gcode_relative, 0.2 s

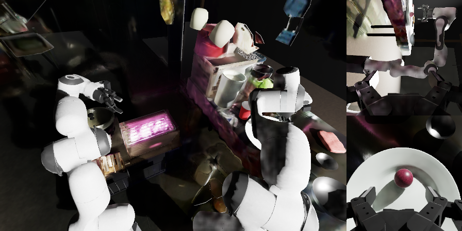R 431 -575 526, -5 -42 -90, -100 10 1, 85. L 480 277 546, -37 -91 -20, -7 -19 98, 85. Camera -129 -28 1114, 71 3 -71, 6 -100 3

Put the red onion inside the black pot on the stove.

T1 G91 G1 X-1.4 Y-6.2 Z-11.9 A0.0 B0.0 C0.0 S75.0
